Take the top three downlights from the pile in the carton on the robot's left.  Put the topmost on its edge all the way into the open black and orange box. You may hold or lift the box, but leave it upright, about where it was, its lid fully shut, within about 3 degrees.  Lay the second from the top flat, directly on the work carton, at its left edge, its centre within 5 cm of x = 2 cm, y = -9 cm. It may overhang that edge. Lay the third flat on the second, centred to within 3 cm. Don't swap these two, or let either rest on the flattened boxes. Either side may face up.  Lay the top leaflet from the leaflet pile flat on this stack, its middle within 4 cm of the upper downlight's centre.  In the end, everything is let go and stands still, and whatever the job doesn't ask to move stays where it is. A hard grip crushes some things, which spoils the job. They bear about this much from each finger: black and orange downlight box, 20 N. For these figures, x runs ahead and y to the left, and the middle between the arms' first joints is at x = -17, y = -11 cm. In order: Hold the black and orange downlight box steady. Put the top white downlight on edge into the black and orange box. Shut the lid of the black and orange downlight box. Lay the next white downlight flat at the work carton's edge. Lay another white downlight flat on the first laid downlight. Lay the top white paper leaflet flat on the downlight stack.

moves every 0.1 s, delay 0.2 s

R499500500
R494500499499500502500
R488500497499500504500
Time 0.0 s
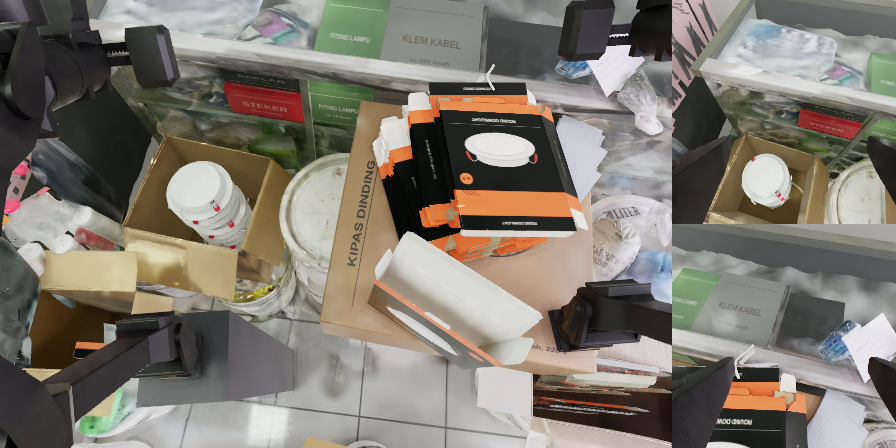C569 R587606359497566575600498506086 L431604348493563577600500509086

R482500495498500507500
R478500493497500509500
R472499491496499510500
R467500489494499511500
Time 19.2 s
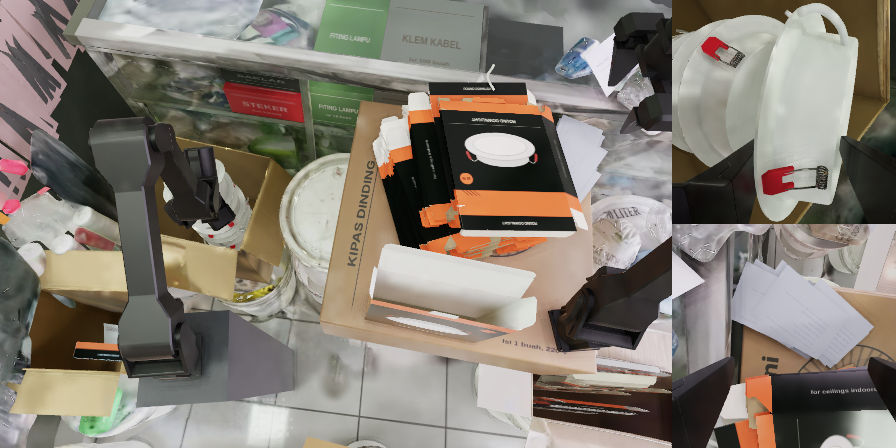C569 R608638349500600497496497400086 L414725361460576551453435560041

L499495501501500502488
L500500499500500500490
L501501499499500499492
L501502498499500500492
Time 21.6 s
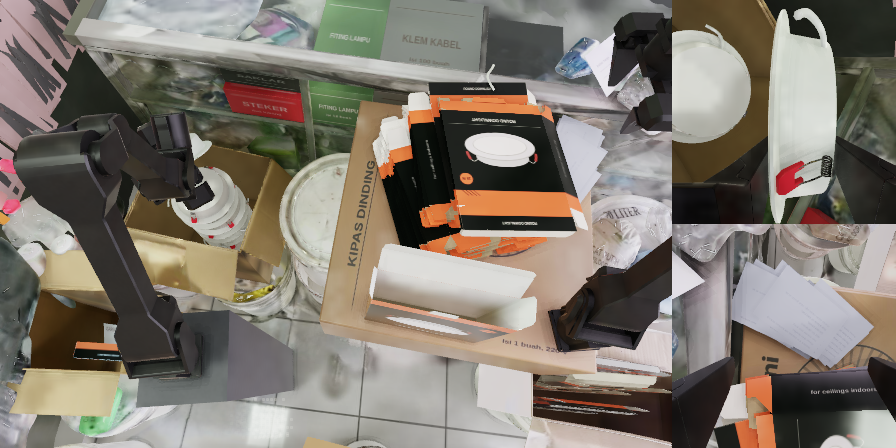C569 R608638349500600497496497400086 L412691362461571558466430563032

L508446491502515506490
L509447491502515506490
L509446491501515506490
L509445491502515506490
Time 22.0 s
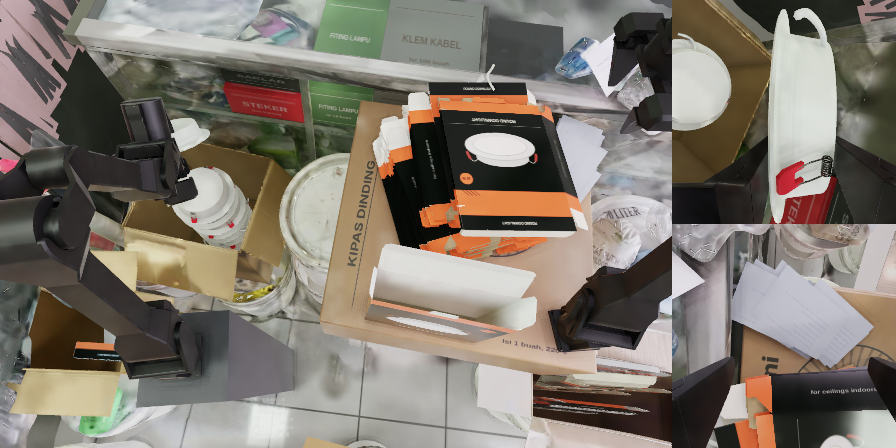C569 R608638349500600497496497400086 L416671358470568567485428567032

L508446490502515506490
L508446490502515506490
L508445491502515506490
L505466495502509504490
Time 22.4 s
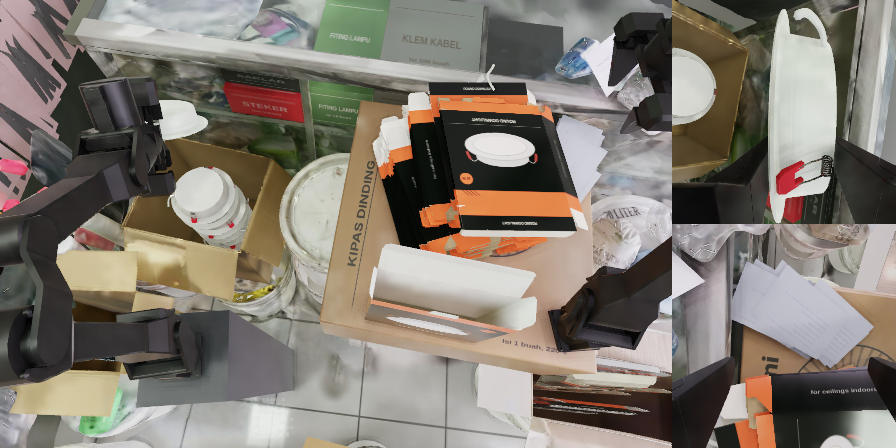C569 R608638349500600497496497400086 L420650354481566573505427568032

L501486499502503502490
L500497501
L499497501
L499496501
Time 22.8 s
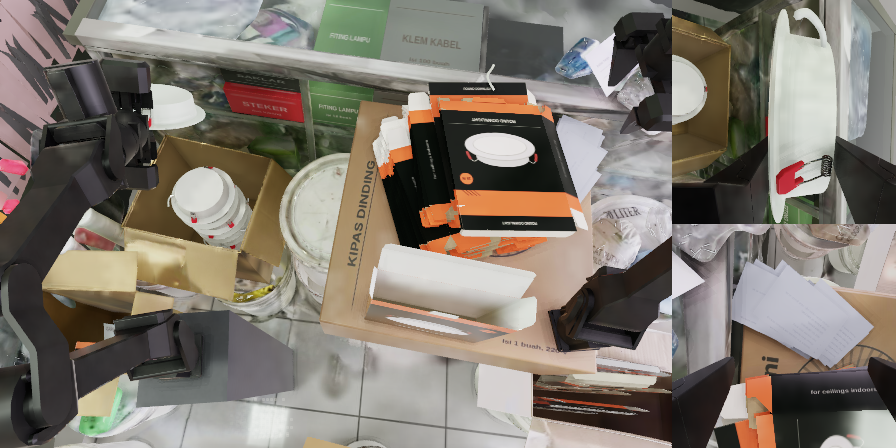C569 R608638349500600497496497400086 L422642353485565575513426566032

L498496501
L499497501
hold
hold
hold
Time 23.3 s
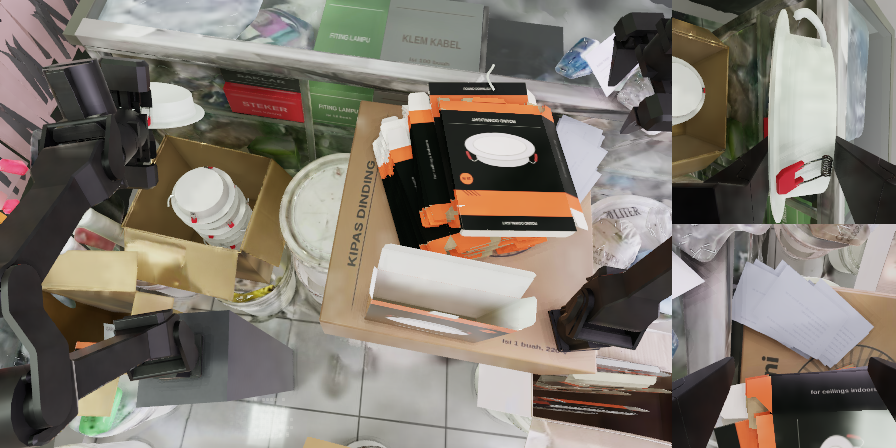C569 R608638349500600497496497400086 L422642353485564575514426566032

L503499501
L510496503500503500490
L520492505500507500490
L532488507500510500490
L543485507500513501490
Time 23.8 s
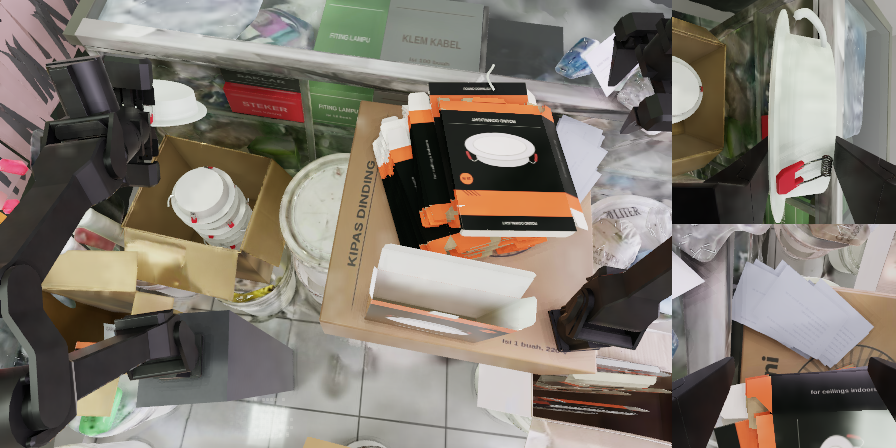C569 R608638349500600497496497400086 L425640354487564576516426565031

L553480505500516501490
L561478502500519501490
L568475497500521501490
L573473490500522501490
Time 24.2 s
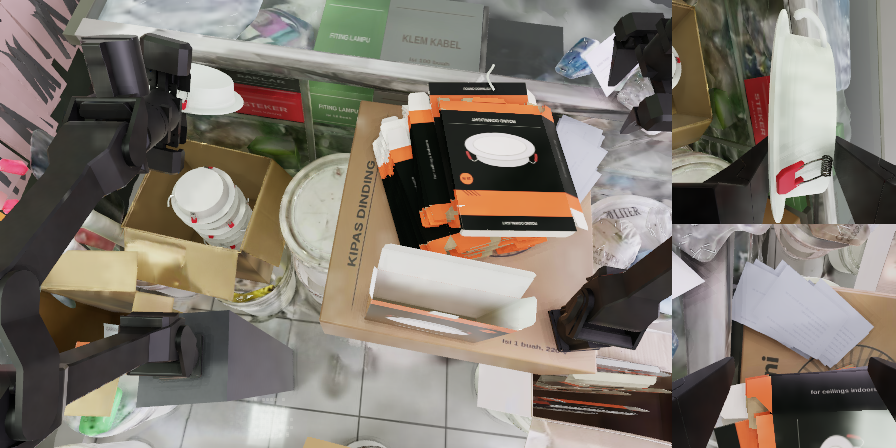C569 R608638349500600497496497400086 L446633356504564577530426560031

L578471481500524501490
L579469472500525502490
L578468463501526502490
L575467453501527501490
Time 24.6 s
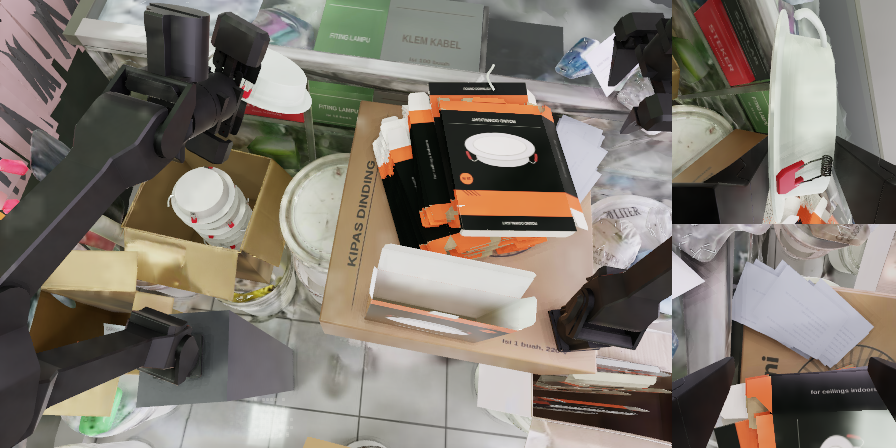C569 R608638349500600497496497400086 L477621349528564572549426546031

L570468445501528501490
L564467437501528501490
L556467431501527501490
L546468427501526501490
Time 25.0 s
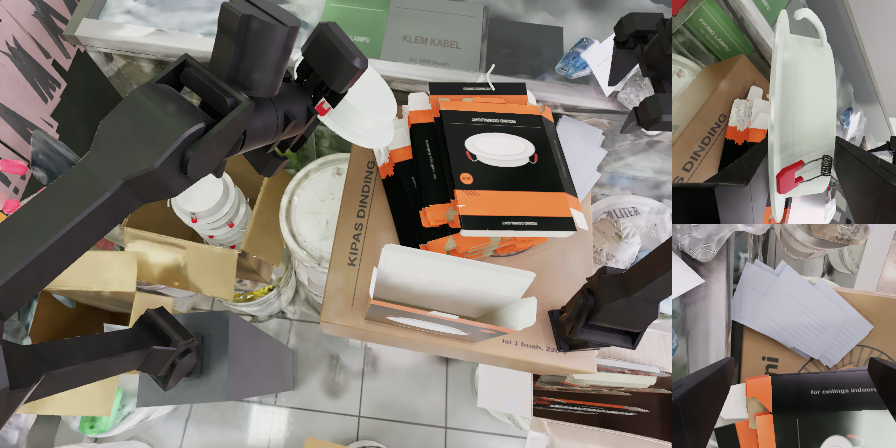C569 R608638349500600497496497400086 L505608328552563557564427522031

L536471425501526501490
L526472427501525500490
L518475429501524501490
L511476434501522500490
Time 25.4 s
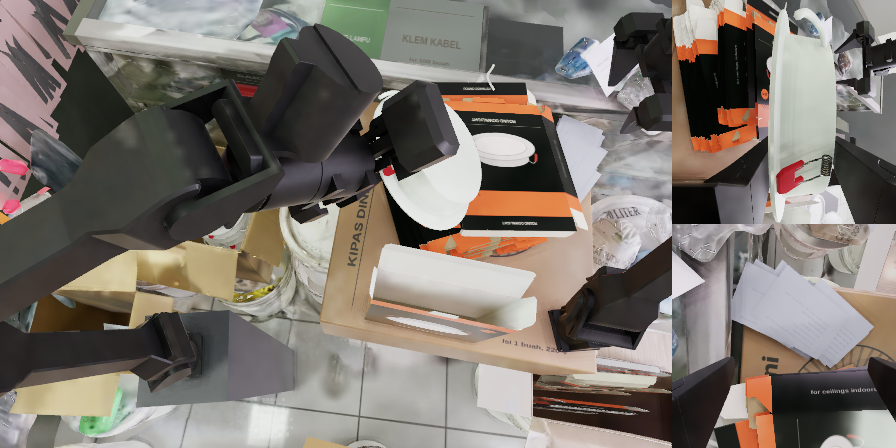C569 R608638349500600497496497400086 L520597301567563538569427500031

L504480440501520500490
L500483448501517500490
L497485456501515500490
L495488466501512500490
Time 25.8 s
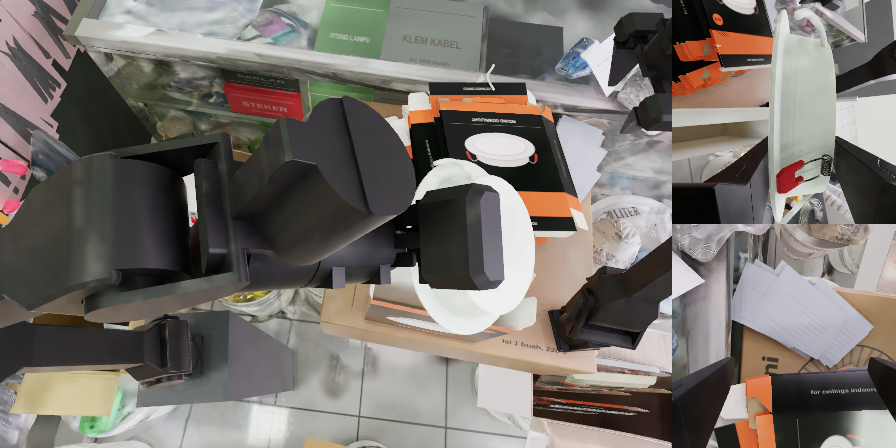C569 R608638349500600497496497400086 L524587273576563515565428477031

L496492476500508500490
L497495486500505500490
L498498495
hold
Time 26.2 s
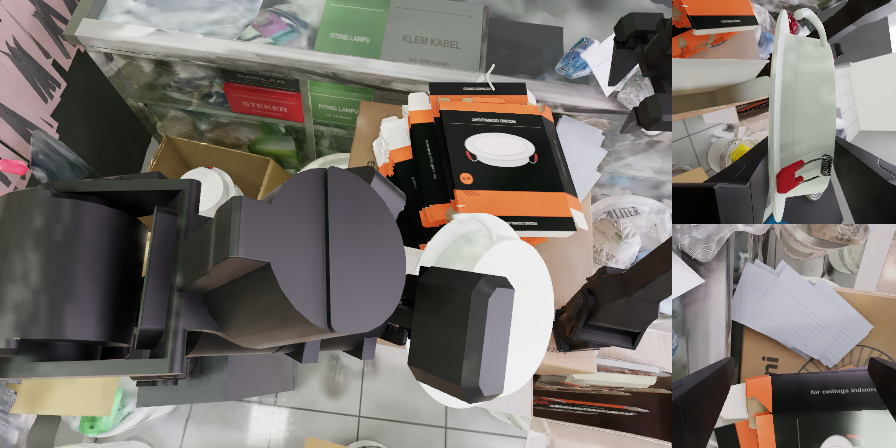C569 R608638349500600497496497400086 L522583262578563506561428468031

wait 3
L502502502504503501490
L502503503507506502490
L502505505511511503490
L503505506513513503490
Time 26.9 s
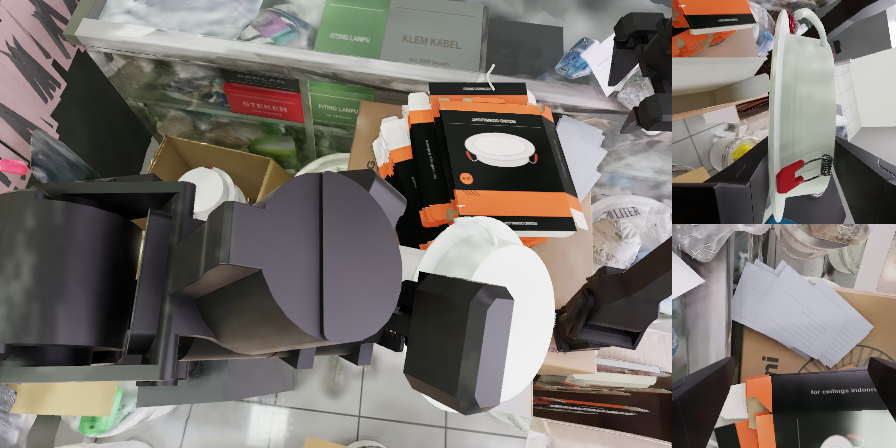C569 R608638349500600497496497400086 L522583262577563506561429464031

L503506507514514503490
L503507506514514503490
L503507506514514503490
L503507506514514504490
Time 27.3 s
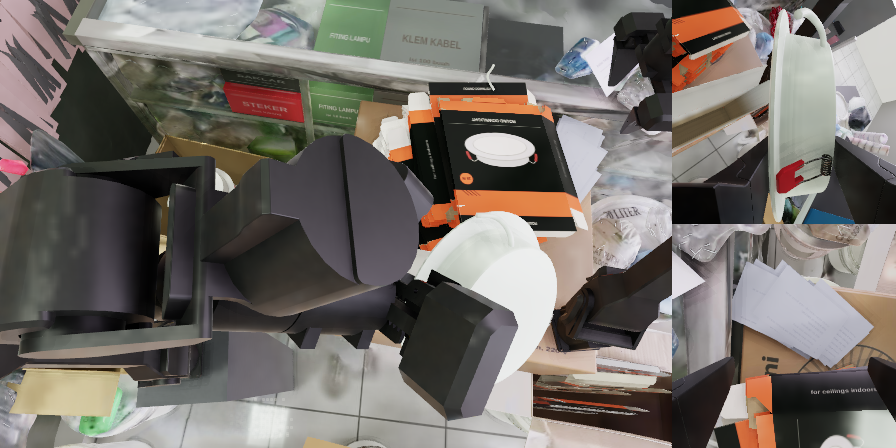C569 R608638349500600497496497400086 L523586266576565504554441439031

L503506506514514503490
L503506507514514503490
L503507506514515503490
L503507506514515503490
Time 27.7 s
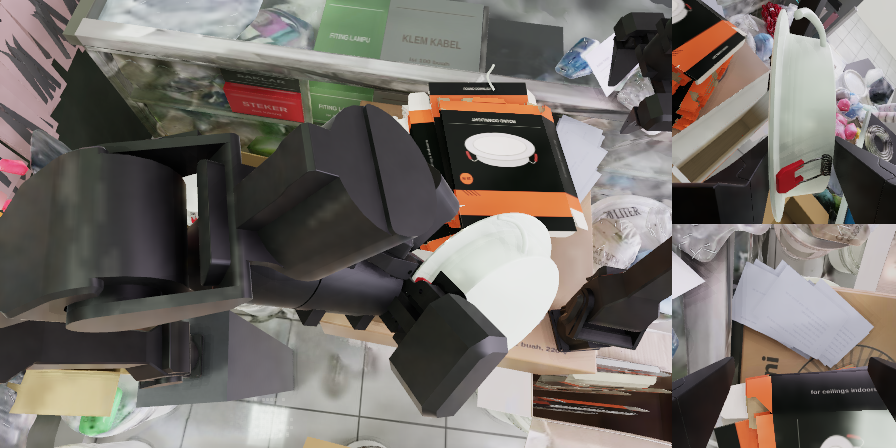C569 R608638349500600497496497400086 L524588268574568502541457420031

L502507507514514503490
L502507507514515503490
L501506505513516503490
L501507505512516502490
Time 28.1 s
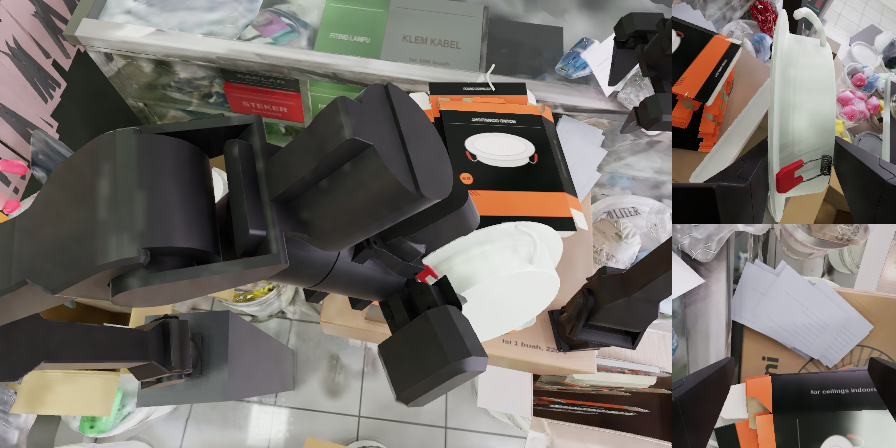C569 R608638349500600497496497400086 L525591271571570500524475406031

L501507506512515502490
L501507505512516502490
L501508506513516503490
L501507506513516503490
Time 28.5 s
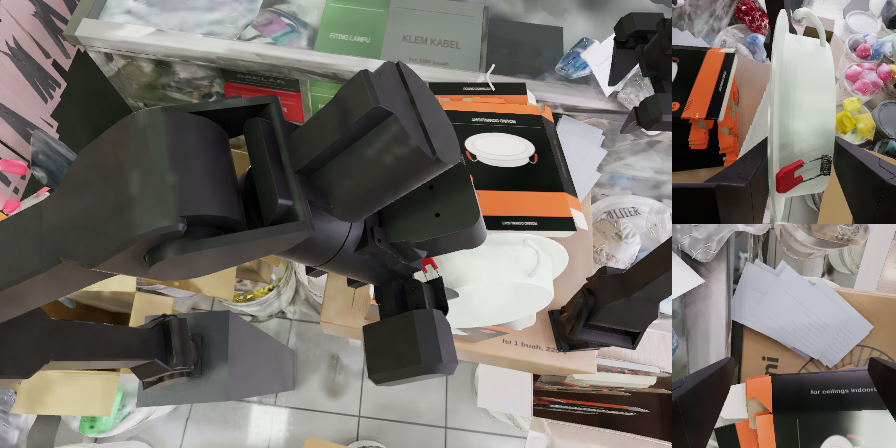C569 R608638349500600497496497400086 L525594273568573496503492400031

L502508506510512504490
L502509505506508505490
L502509505503503505490
L502509504502501504490
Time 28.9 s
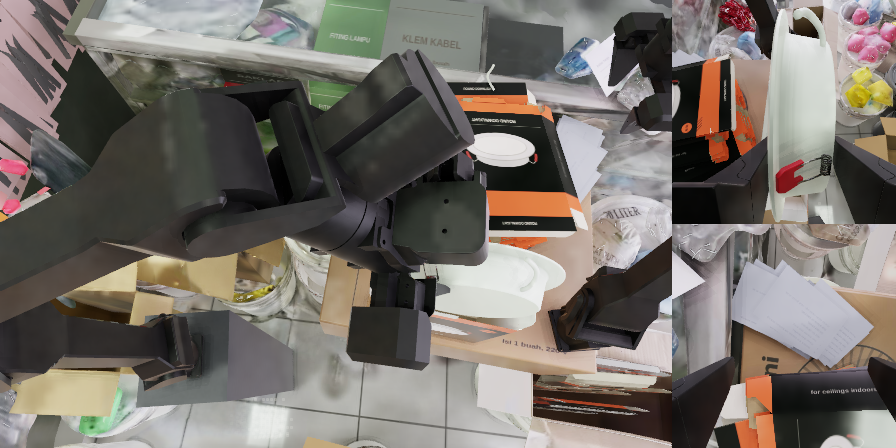C569 R608638349500600497496497400086 L526597275564577494485505401031

L503510503501500505490
L503510503501500506490
L503512502501500507490
L503514501502500508490
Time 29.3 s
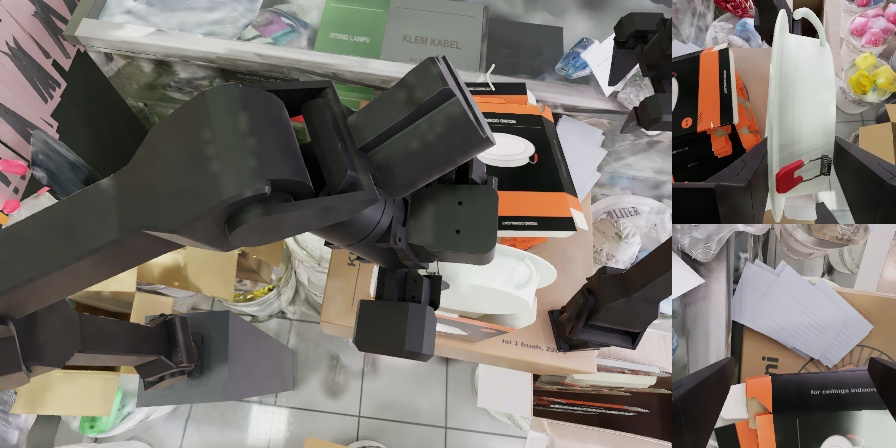C569 R608638349500600497496497400086 L527601277558581495484506401031

L503515499502500508490
L503515499502500508490
L502510499501500505490
L502510499500500505490
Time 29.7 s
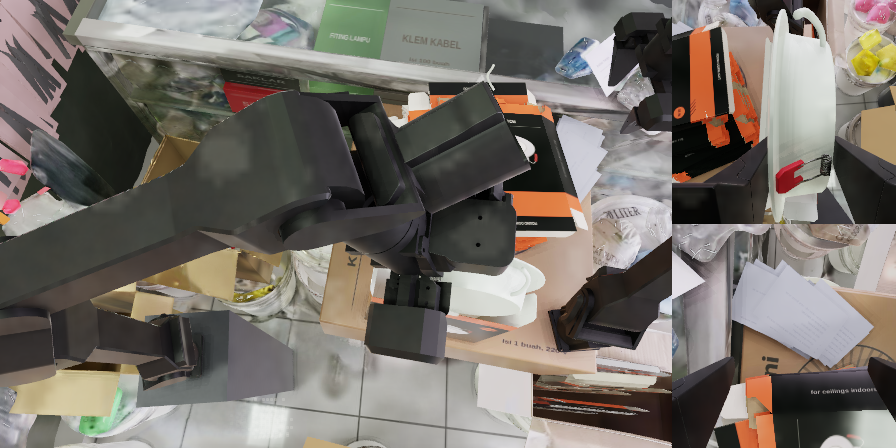C569 R608638349500600497496497400086 L528606277549587497483507402031

L503512499501500506490
L503515499501500507490
L503515499502500507490
L503515500502500507490
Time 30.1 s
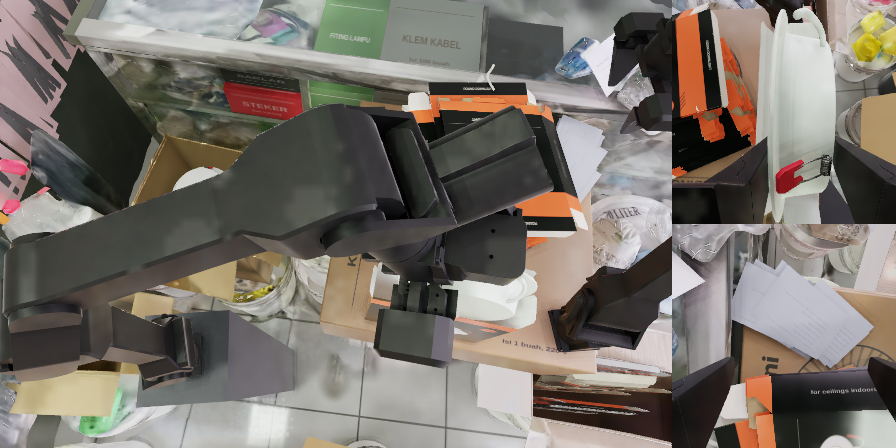C569 R608638349500600497496497400086 L529611276542591498482507402031

L503515499501500508490
L503515499501500508490
L502515499501500507490
L503515499502500507490
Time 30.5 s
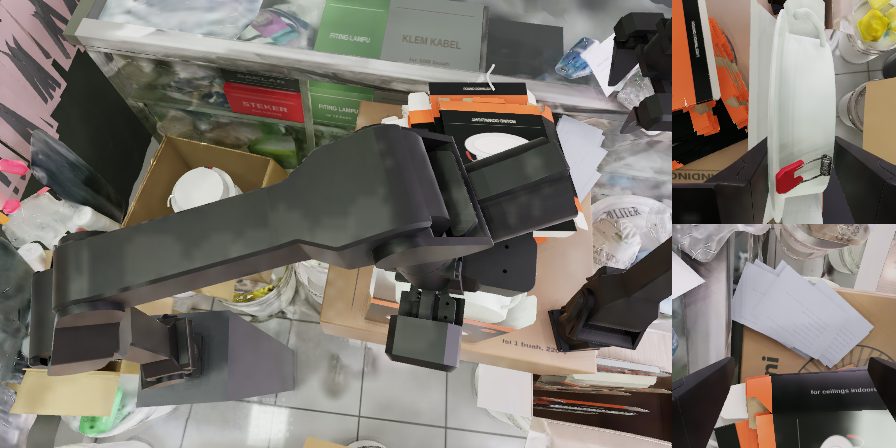C569 R608638349500600497496497400086 L530617276532595500481506402031

L503514499502500507490
L502513499501499506490
L501512499501499505490
L502512499501500505490
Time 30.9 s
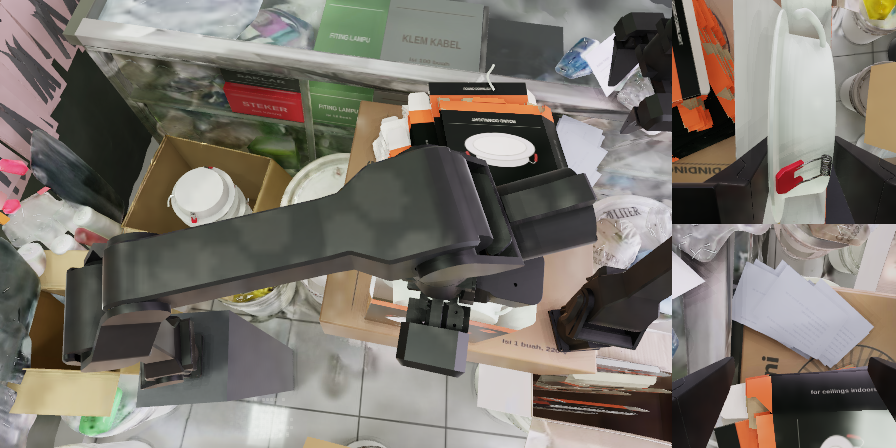C569 R608638349500600497496497400086 L531623275524597502480507402031

L502511499501500504490
L501508499500500503490
L500504499
hold
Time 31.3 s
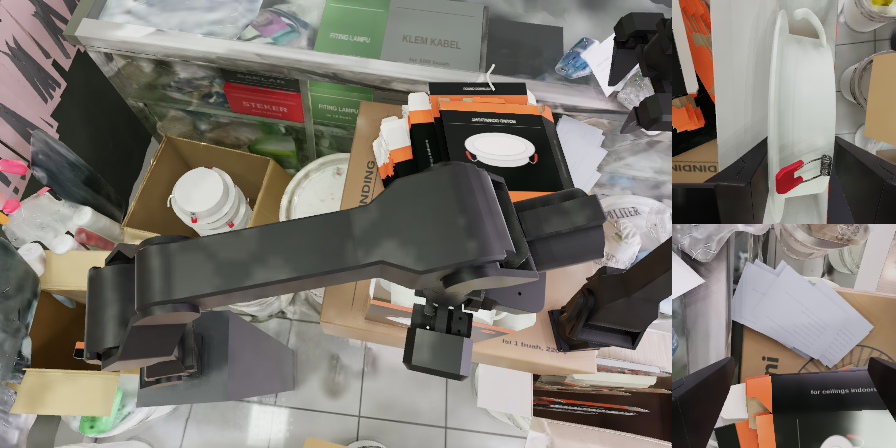C569 R608638349500600497496497400086 L532627275519598503480507402031

L499497499500500500514
L499494497501500500509
L499486495500500496540
L499481493498500493540
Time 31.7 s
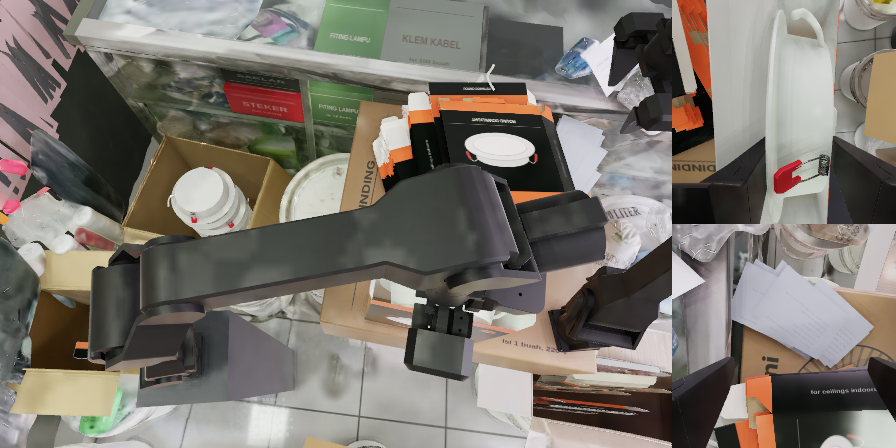C569 R608638349500600497496497400086 L532626274519598503480507402045

L504476495493501493534
L509473498490501494512
L507479506493501496500
L504487513497500497500
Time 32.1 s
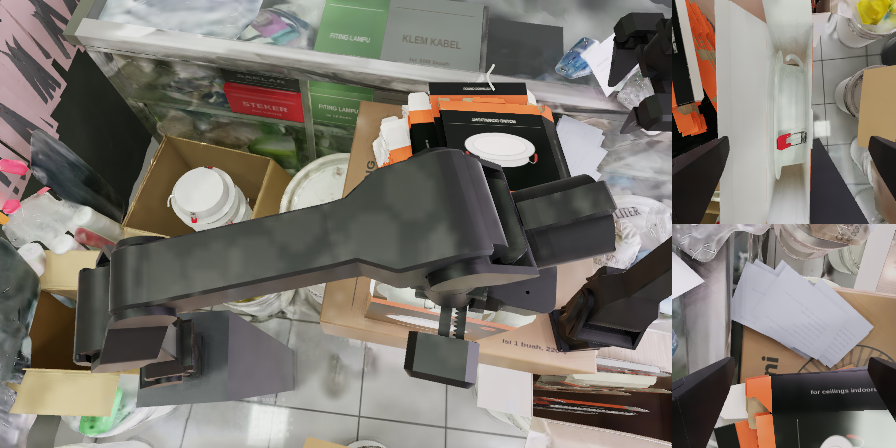C569 R608638349500600497496497400086 L533618273527596498480503402087

L503495511
L501498507
L501499504500501499500
L501499504
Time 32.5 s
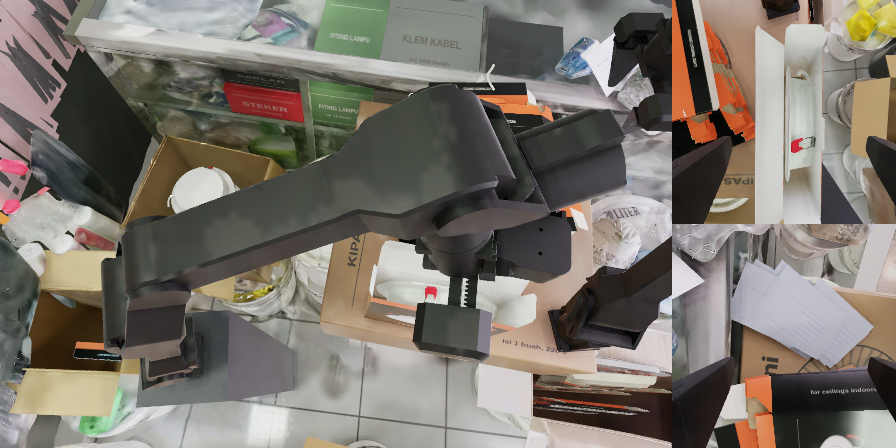C569 R608638349500600497496497400086 L535613277530595493480499402085

L501500504499500499500
L501498504
L501499504499500499500
L501499505
